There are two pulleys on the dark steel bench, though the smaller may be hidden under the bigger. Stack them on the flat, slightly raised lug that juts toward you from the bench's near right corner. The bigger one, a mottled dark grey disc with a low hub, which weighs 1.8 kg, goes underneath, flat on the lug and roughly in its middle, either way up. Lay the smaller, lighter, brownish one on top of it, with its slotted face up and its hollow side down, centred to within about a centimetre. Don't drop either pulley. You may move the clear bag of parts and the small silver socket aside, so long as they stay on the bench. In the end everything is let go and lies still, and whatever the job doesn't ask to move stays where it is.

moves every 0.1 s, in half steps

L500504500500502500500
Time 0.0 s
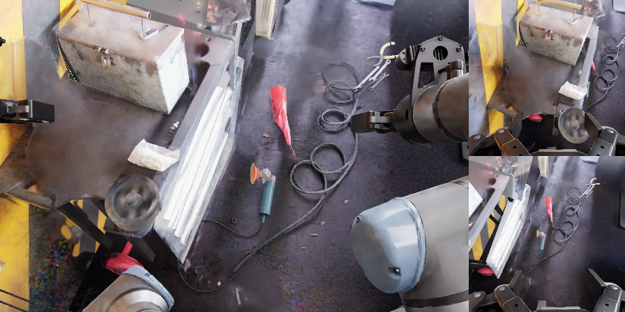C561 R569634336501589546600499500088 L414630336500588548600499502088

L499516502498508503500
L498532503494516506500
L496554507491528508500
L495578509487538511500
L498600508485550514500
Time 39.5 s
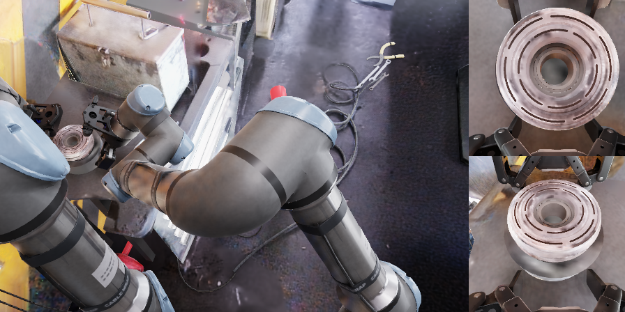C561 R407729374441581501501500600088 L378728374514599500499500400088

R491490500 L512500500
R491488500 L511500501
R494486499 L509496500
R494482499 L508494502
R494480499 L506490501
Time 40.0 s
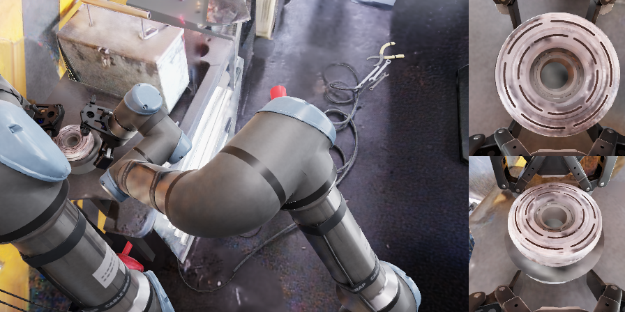C561 R406728373441581501501500600088 L380728374514599500499500400088

R493476501 L506488501
R493472501 L506482501
R493466501 L506476501
R493468501 L506478501
R493470501 L506484501
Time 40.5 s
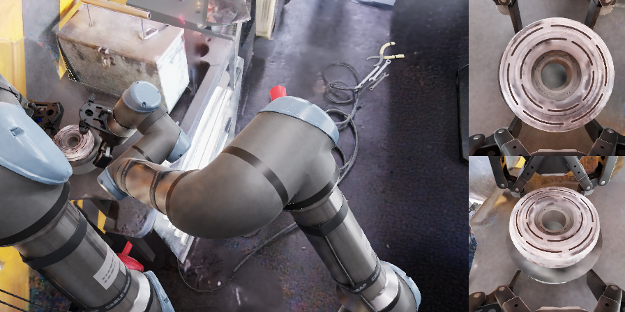C561 R406726373442582500502501600088 L380726374514599499499500400088

R493474501 L506488501
R493478501 L505492503
R492480502 L505494503
R492480502 L505496503
R492482502 L505496503
R493482501 L505496503
R493480501 L505494503
R493478501 L506492501
R490472501 L508486502
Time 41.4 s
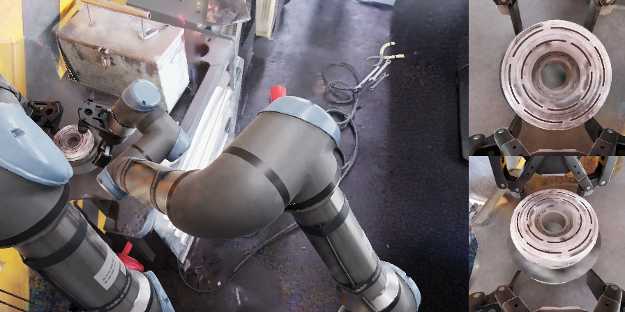C561 R406725373442582500502501600088 L380725374514599499499500400088

R490468501 L508482502
R492452498 L509466500
R495436497 L512452500
R501430489 L519446490
R510426483 L528442484
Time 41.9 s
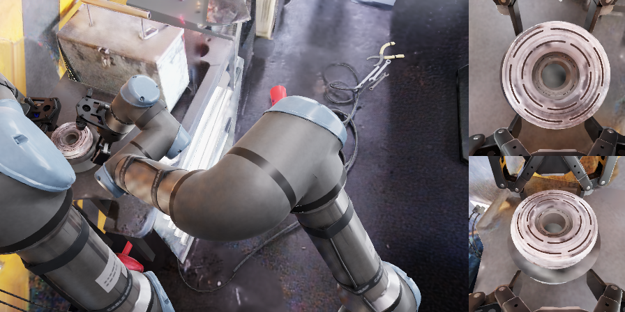C561 R407721373442582500502501600088 L380720373513599500499500400088

R517440475 L536456477
R524454470 L541468473
R526466466 L543480469
R526472466 L544488467
R527476465 L544492467
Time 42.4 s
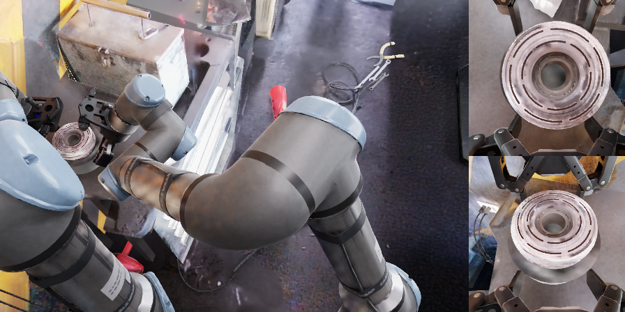C561 R411716369442582500502501600088 L385716369513599500499500400088

R527478465 L545492466
R529478466 L545494466
R525480468 L543494469
R525480468 L543496469
R527482469 L543496469
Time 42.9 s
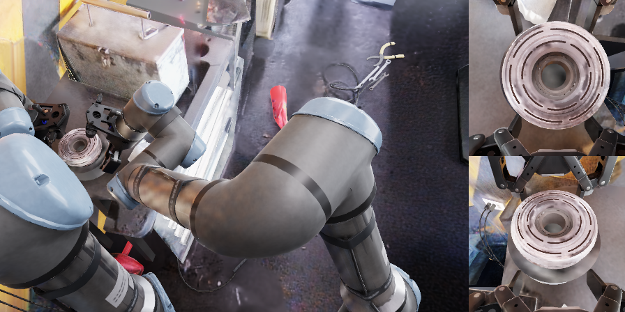C561 R417716364442582500502501600088 L390715364513599500499500400088

R528482467 L544496467
R528482467 L546498468
R529484466 L546498468
R529484466 L546498468
R529484466 L544498467
